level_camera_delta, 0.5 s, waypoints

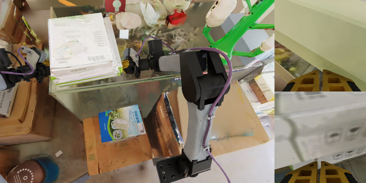R -6 588 387, -93 36 4, 3 -3 100, 0. L -316 588 373, 60 45 67, 75 -2 -66, 0. Camera 615, 11 91 41, 99 -12 0

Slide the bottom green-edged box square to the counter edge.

R489498486495495502500 L498497501501500500500
